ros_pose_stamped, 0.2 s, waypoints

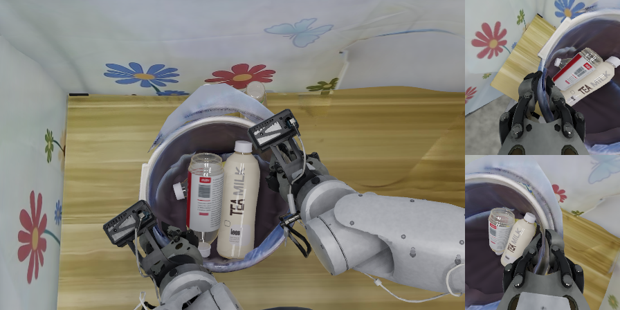R 424 -96 359, 63 25 -73, 37 -93 1, 5. L 324 108 353, 61 27 -75, 47 -88 7, 7. Camera 207 8 1283, 24 -3 -97, -12 -99 0
right_pose: {position: {x: 0.4243, y: -0.0956, z: 0.3587}, orientation: {x: -0.914, y: -0.176, z: -0.359, w: 0.066}}
right_gripper: {position: 0.0054}
left_pose: {position: {x: 0.3237, y: 0.1083, z: 0.3530}, orientation: {x: -0.904, y: -0.238, z: -0.352, w: 0.055}}
left_gripper: {position: 0.0069}

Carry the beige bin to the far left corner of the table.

right_pose: {position: {x: 0.4273, y: -0.0859, z: 0.3527}, orientation: {x: -0.914, y: -0.182, z: -0.355, w: 0.070}}
right_gripper: {position: 0.0000}
left_pose: {position: {x: 0.3273, y: 0.1173, z: 0.3511}, orientation: {x: -0.899, y: -0.247, z: -0.356, w: 0.060}}
left_gripper: {position: 0.0000}
